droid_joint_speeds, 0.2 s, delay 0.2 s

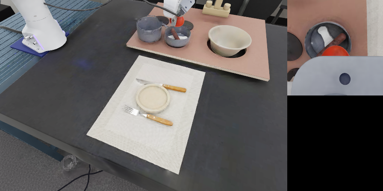R joints 18 24 -2 -113 4 136 67, 591 178 156, 0 4 -100, -16 -99 -4, 50. Camera 713 -467 499, -24 54 -81, 92 38 -1

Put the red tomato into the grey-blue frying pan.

[0.03, 0.10, 0.01, 0.11, 0.00, -0.02, 0.04, 0.89]
